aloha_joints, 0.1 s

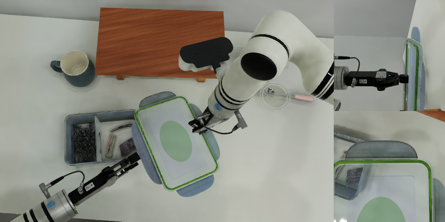R joints 69 85 -134 -78 86 81 35, 314 -95 177, -10 15 -98, 37 -91 -17, 2. L joints -5 -80 -10 -87 137 48 103, 237 63 204, 55 -81 -18, -10 14 -98, 44. Camera 149 2 851, 30 -2 -95, -1 -100 2
[-0.087, -1.397, -0.172, -1.526, 2.400, 0.833, 1.800, 0.71, 1.208, 1.487, -2.333, -1.355, 1.495, 1.418, 0.614, 0.03]

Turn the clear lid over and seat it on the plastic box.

[-0.114, -1.460, -0.201, -1.511, 2.372, 0.772, 1.818, 0.71, 1.208, 1.487, -2.333, -1.356, 1.495, 1.418, 0.614, 0.01]
